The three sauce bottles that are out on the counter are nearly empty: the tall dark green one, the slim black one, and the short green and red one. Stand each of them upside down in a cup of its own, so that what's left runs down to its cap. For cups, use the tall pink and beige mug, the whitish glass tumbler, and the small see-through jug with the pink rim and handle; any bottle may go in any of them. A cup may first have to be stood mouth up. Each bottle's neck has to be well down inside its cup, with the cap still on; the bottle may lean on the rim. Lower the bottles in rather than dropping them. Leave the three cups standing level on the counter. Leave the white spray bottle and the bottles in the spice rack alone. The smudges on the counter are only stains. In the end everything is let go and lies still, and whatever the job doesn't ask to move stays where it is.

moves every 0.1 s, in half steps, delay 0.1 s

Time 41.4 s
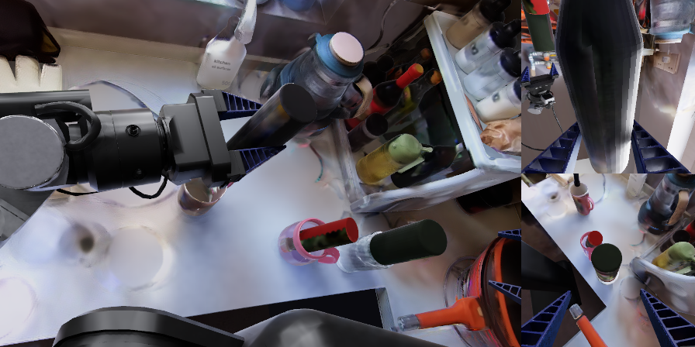C559 R639599276443574535552500585091e676568193 L545597313595503531469500595055e449606233

L500494500
L500492500
L500492500
L500492500
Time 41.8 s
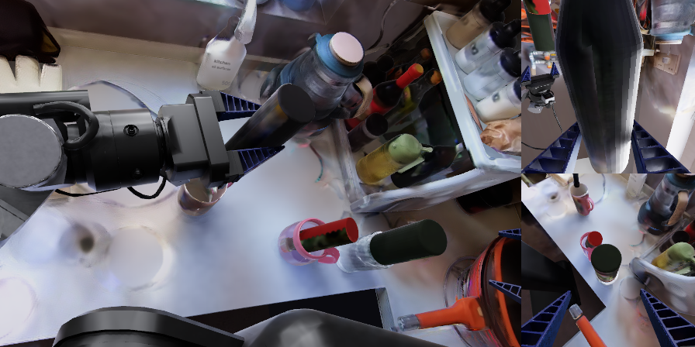C559 R639599276443574535552500585091e677569193 L545597313595503531469500595055e449606233

L502494499
L502496499
hold
hold
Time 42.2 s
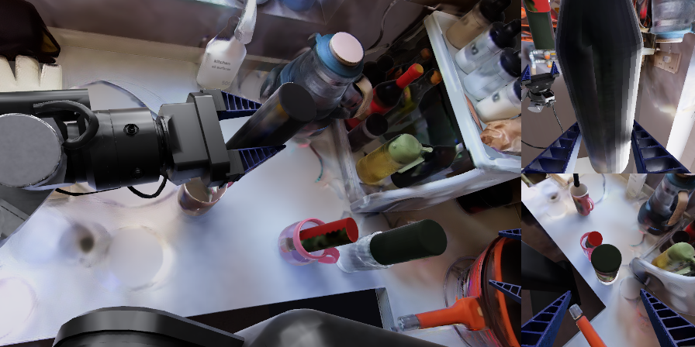C559 R639599276443574535552500585091e677569193 L545596313595502531469499595055e450607233

hold
L498504499501500496490
L495508497504500493490
L491540496503498495490
L488566495501498498490
L484594494
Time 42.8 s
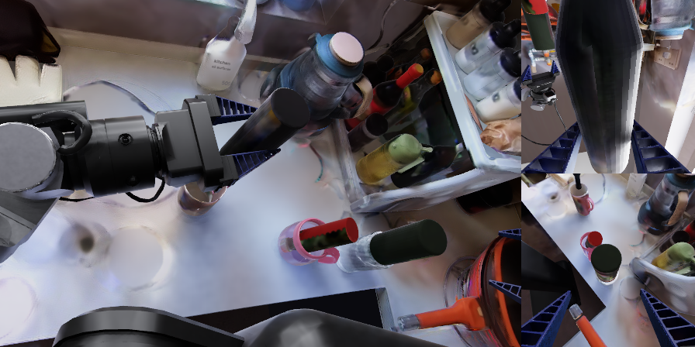C559 R639599276443574535552500585091e677569193 L544602312595497531469497595055e454611230

L482606495
L484598496
L490580495
L494558495
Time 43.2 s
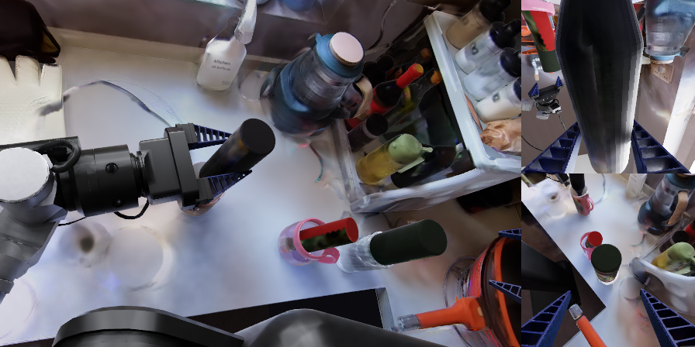C559 R639599276443574535552500585091e677569193 L540621312595498532468497595055e460616226

L494546495
L497534497
L497528497
L501516496499502498529
